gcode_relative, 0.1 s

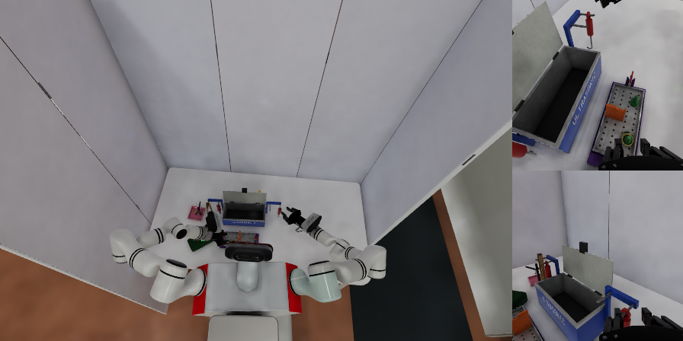R 398 -183 155, 69 64 -34, 68 -74 0, 31. L 280 118 101, 18 -51 -84, -96 -27 -4, 29. Camera -186 -14 1447, 54 -1 -84, 0 -100 1

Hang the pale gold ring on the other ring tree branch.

T1 G91 G1 X0.0 Y0.0 Z0.0 A0.0 B0.0 C0.0 S31.6
T2 G91 G1 X0.3 Y-2.7 Z-2.5 A-1.1 B-0.1 C0.0 S30.0
